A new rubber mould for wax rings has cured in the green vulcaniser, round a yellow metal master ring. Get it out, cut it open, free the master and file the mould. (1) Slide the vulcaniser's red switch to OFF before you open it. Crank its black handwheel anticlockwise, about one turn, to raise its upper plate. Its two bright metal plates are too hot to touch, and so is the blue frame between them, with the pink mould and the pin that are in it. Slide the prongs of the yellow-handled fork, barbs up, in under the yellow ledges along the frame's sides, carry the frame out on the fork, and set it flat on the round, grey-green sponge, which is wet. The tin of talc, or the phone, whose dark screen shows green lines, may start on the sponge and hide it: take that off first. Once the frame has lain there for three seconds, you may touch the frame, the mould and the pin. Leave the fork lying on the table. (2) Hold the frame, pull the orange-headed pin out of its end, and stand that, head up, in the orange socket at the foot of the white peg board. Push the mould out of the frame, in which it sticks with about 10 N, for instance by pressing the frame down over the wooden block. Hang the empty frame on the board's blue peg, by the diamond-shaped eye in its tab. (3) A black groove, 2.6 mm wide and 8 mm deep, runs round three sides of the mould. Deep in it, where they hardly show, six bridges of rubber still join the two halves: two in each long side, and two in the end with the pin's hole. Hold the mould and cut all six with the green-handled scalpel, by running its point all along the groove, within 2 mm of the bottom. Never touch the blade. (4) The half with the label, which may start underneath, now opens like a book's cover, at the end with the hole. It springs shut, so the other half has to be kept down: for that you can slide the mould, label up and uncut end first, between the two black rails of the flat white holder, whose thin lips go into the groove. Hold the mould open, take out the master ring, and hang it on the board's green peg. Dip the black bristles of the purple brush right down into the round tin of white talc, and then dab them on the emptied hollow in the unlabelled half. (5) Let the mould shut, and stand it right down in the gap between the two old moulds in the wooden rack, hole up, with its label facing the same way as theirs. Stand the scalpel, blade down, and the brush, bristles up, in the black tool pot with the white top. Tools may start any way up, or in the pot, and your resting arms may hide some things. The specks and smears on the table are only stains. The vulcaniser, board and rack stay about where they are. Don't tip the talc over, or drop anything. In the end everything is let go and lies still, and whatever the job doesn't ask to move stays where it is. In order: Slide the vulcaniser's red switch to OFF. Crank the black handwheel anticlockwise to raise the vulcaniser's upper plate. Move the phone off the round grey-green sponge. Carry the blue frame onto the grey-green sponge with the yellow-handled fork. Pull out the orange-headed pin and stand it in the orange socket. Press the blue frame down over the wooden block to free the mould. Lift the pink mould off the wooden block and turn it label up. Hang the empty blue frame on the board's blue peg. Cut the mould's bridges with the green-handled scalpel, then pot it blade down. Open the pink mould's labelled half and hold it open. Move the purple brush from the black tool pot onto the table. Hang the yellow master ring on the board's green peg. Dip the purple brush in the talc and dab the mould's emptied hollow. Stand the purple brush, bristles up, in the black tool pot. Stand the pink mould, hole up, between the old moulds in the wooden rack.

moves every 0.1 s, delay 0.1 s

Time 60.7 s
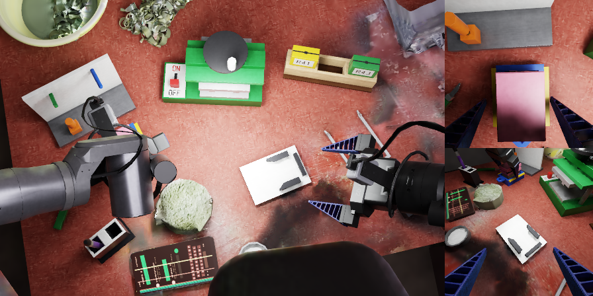C577 R541756295418553522527501596102e629666246 L450773311480591536588501547097e416669264

L502480502500501499491e493492496
L500490501500500500495e495499497
L500497500
hold
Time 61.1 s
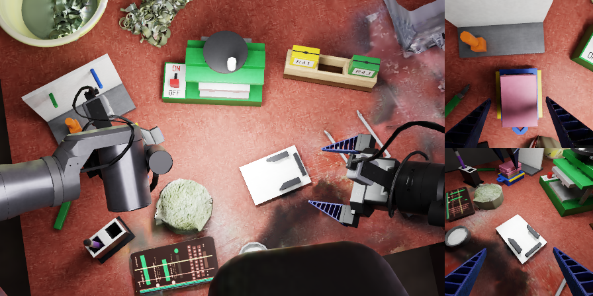C577 R541756295418553522527501596102e629666246 L450766312481591537589500546086e413665263

hold
hold
R497499499497501502500 L500501501
R494497499494502505500 L500503501
R487494499488503511500 L500503501500500500460
